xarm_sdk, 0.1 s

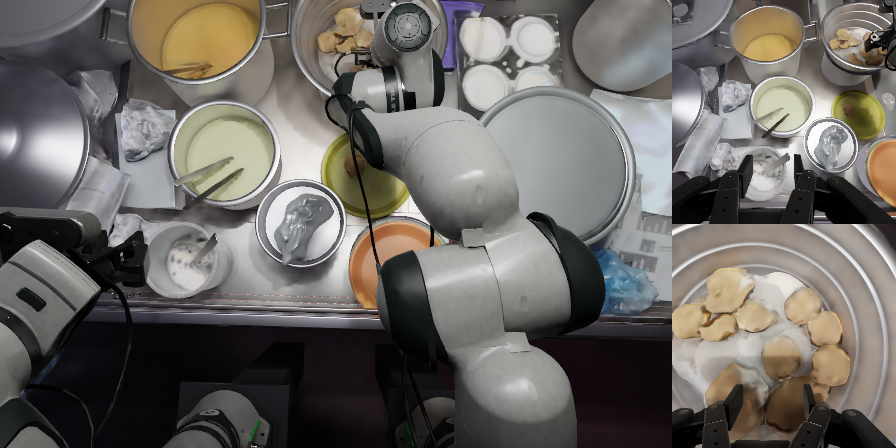R 793 -94 225, 36 1 -93, 5 -100 1, 62. L 345 274 593, 48 2 -88, -2 -100 -3, 44. Camera 307 -11 1113, 13 2 -99, 3 -100 -1
right.set_servo_cartesian([793.3, -93.8, 224.8, 179.2, -20.8, 3.2])
right.set_gripper_position(591)
left.set_servo_cartesian([345.1, 273.7, 592.5, -178.2, -28.5, -2.0])
left.set_gripper_position(418)

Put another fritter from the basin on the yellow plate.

right.set_servo_cartesian([803.5, -94.9, 217.3, 179.4, -20.7, 3.1])
right.set_gripper_position(588)
left.set_servo_cartesian([345.2, 273.7, 592.6, -178.2, -28.5, -2.0])
left.set_gripper_position(423)
